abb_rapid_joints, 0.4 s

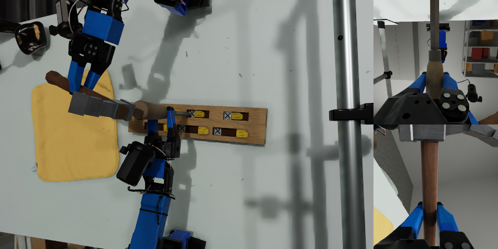R joints 23 -39 21 18 -5, 89 -68 318, 33 94 -1, 14 -4 99, 17. L joints -6 3 21 -19 93, -2 -28 175, -3 -100 -8, 100 -3 0, 29. Camera -273 -21 699, 38 2 -93, -92 -3 -38
T_ROB_R: MoveAbsJ [23.2,-38.8,21.1,18.3,-5.3], vmax, fine, tool0;
T_ROB_R: g_MoveTo 16.6;
T_ROB_L: MoveAbsJ [-5.7,2.8,20.8,-18.7,92.8], vmax, fine, tool0;
T_ROB_L: g_MoveTo 28.6;

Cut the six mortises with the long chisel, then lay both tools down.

T_ROB_R: MoveAbsJ [23.1,-30.9,-0.4,30.7,-15.1], vmax, fine, tool0;
T_ROB_R: g_MoveTo 0.0;
T_ROB_L: MoveAbsJ [-5.2,2.2,19.9,-17.5,92.7], vmax, fine, tool0;
T_ROB_L: g_MoveTo 0.0;
